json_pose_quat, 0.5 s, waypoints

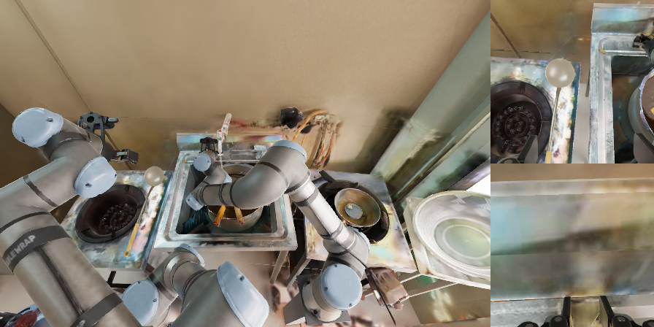R 740 118 78, 78 -8 -61, -10 -99 0, 30. L 376 375 428, 48 2 -88, 1 -100 -2, 88. Camera -112 -6 951, 65 -4 -76, -7 -100 -1
{"right": {"position": [0.740, 0.118, 0.078], "rotation": [0.022, 0.897, -0.048, 0.439], "gripper": 0.030}, "left": {"position": [0.376, 0.375, 0.428], "rotation": [0.013, -0.969, 0.000, -0.245], "gripper": 0.088}}

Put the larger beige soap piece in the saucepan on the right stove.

{"right": {"position": [0.718, 0.135, 0.100], "rotation": [0.023, 0.897, -0.046, 0.439], "gripper": 0.000}}
